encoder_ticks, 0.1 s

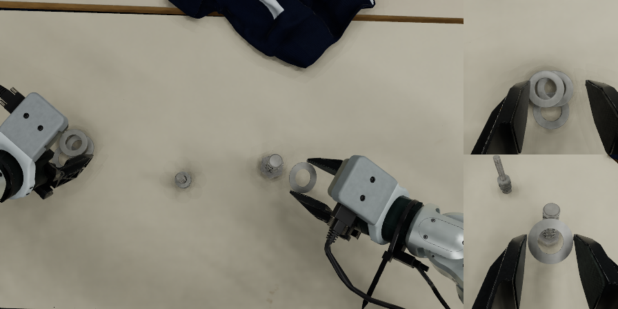R joints -30 -59 21 -21 50 35 28, 289 -77 78, 43 75 -50, 85 -52 -3, 35. L joints -57 68 -42 13 -43 42 -40, 343 208 34, 40 -41 -82, -68 -73 4, 43. Camera 241 10 683, 13 0 -99, -3 -100 0
1703,1382,2287,1806,2611,2447,2362,35,1403,2822,1576,2192,1556,2520,1592,43

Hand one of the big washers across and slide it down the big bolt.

1702,1377,2289,1804,2599,2448,2355,0,1400,2828,1578,2199,1559,2518,1589,42
